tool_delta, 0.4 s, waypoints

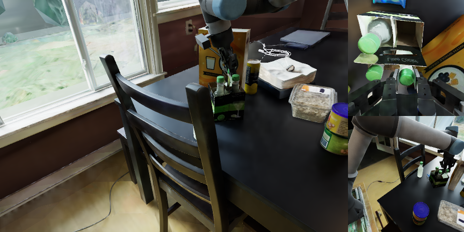R 186 315 787, 30 95 5, -17 0 99, 24. Camera 482, -4 53 84, 100 8 0

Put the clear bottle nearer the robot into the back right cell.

R500499501500500500511
